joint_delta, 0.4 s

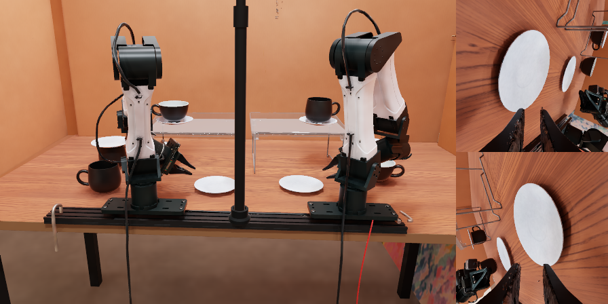R joints -45 75 20 -46 -55 -12, 178 -233 71, 52 65 -56, -36 -43 -83, 18. L joints 19 66 16 -33 55 -10, 176 165 73, 35 -75 -56, 25 -50 83, 17. Camera -806 8 443, 95 5 -31, 5 -100 0

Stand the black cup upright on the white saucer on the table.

R502470597459602636505 L586433586346389505505
